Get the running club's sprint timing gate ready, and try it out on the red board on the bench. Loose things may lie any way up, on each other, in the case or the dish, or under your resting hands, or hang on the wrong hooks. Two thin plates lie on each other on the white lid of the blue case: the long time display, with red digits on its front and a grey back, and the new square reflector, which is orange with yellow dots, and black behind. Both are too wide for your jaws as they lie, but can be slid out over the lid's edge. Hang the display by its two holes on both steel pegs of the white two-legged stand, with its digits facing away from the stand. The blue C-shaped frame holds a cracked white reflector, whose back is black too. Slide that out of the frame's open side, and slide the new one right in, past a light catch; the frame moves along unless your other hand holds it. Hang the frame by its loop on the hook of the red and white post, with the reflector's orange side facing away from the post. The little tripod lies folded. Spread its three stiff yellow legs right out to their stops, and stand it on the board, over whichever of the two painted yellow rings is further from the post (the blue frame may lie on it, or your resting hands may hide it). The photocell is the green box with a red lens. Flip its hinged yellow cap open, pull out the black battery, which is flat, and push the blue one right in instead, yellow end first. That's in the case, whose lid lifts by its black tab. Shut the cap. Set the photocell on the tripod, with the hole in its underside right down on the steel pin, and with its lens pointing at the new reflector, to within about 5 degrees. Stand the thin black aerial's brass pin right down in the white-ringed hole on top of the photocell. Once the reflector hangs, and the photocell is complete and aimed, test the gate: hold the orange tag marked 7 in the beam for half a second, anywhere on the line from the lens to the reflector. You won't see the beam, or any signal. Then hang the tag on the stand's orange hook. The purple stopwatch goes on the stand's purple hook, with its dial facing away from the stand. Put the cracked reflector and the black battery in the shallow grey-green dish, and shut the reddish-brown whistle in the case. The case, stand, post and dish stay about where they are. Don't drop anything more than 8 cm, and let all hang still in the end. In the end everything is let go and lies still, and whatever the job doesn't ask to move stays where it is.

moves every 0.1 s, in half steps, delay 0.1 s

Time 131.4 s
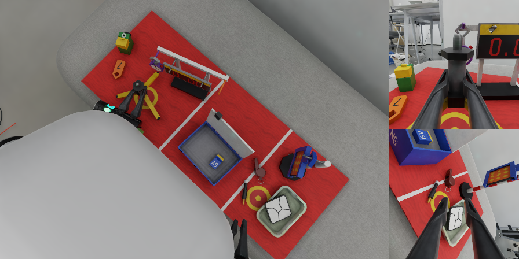C581 R525667227528539588566426512021e517628152 L469674305546475585588500453017e424654249

L497510503
L499520504499498499490
L500520503
L501518501
L499510501501498501514
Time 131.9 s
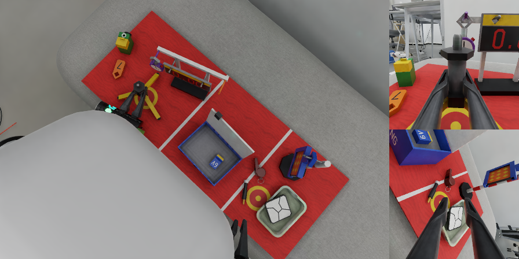C581 R525667227528539588566426512021e517628152 L468677305545475586589499454017e426655250

L499500501500498500514
L500500500500500500511
hold
hold
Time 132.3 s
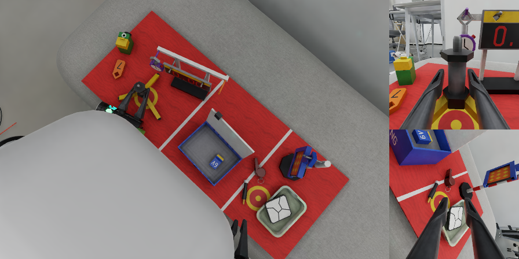C581 R525667227528539588566426512021e517628152 L468678305544475586589500454029e427655251

hold
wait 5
R509498497499510507500 L493504484
R518498496499520516500 L485508470
R531500492496534533493 L476510467493500504500
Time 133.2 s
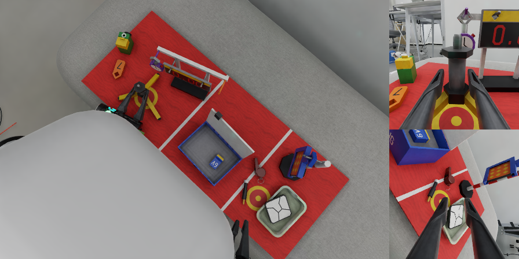C581 R526667226531541586569429509021e517627152 L467679303544475586589500454029e426655249

R544502488493544547493 L472506472489502506500
R543510486488540551491 L460502494476500513500
R541518485486536554494 L450498515465498518500
R540522489481534555495 L449504548459494521508
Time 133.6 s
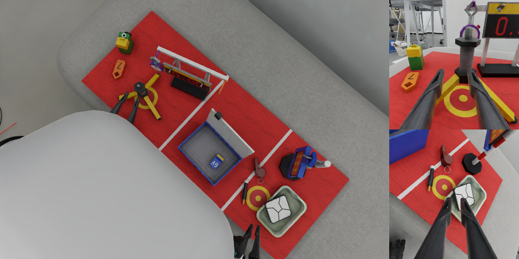C581 R535669223537559572590458489011e518627153 L461679300546490588589499454029e419652246

R538526490477532554500 L456512572456490521508
R535528493473532552500 L470522595457486520508
R533532496470534549500 L481532612457484520505
R527538504466536542495 L492530600463486517500
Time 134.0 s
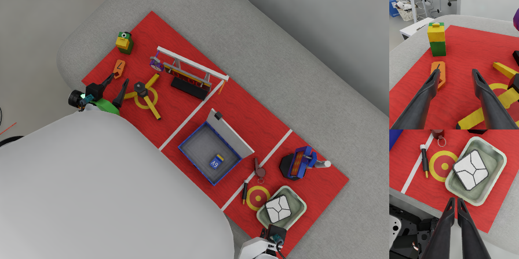C581 R542676220522585549595494468005e522631158 L453684317537527589593498462040e412649253

R521542507462540538495 L498526581469488514500
R514538514463540528500 L498518552479492510500
R507538518463540520500 L501510533486496506500
R503528517476528513500 L500508514491498503500
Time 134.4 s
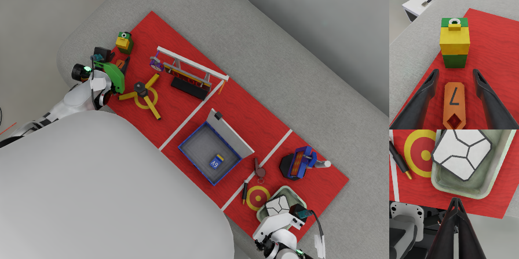C581 R545685221508598516581503441000e527639169 L452689331527548584595500470041e417650265

R501516513487516507500 L501500504
R500508506491506503500e513498516
R500502506e511494506
R504498501
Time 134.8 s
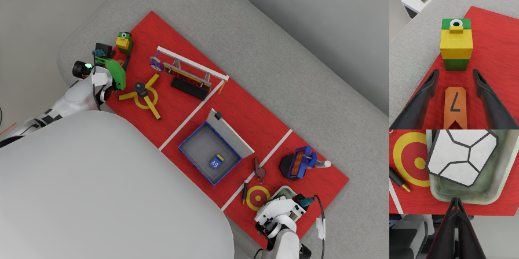C581 R545688223504600506574501432000e529642176 L452690332526550583595500470041e418650267

hold
hold
hold
R500512500
R499528499
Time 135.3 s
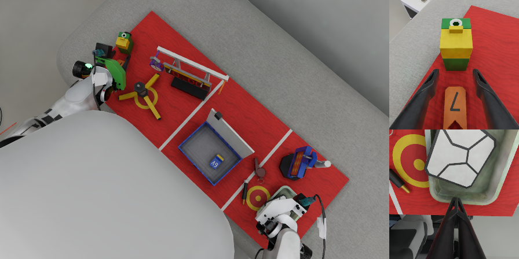C581 R546689223505600505574500432000e529642176 L452690332526550583595500470041e418650267

R496532499500502500500
R494530500
R503520500
R511508500
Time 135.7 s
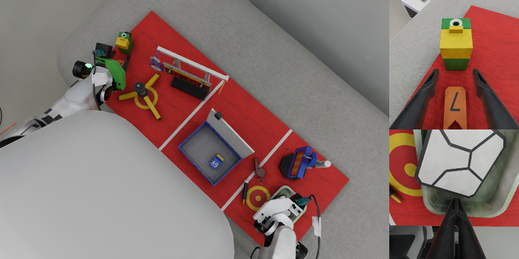C581 R546694223505600505573500432000e528643178 L452690332526550583595500470041e418650267

R520502503
R523502503
R523502503
R521502504
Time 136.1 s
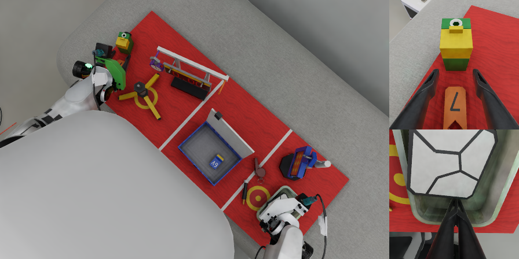C581 R550695223505600505573500432000e529643179 L452690332526550583595500470041e418650267

R520500506e516490507
R517500506e516490507
R513500501
hold
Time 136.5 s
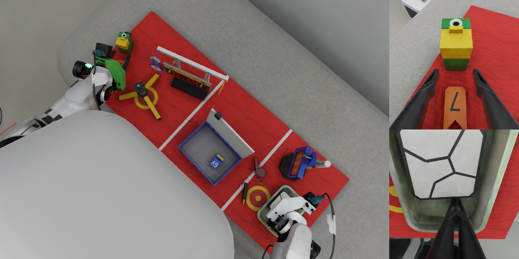C581 R554695223505600505573500432000e531642181 L452690332526550583595500470041e418650267

R499480499
R497460497
R497460494
R497466494
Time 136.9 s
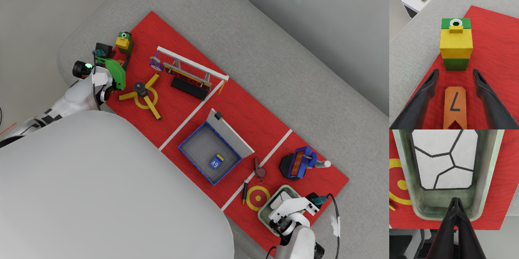C581 R553690223505600506573500432000e532640179 L452690332526550583595500470041e418650267

R499482496
hold
hold
hold
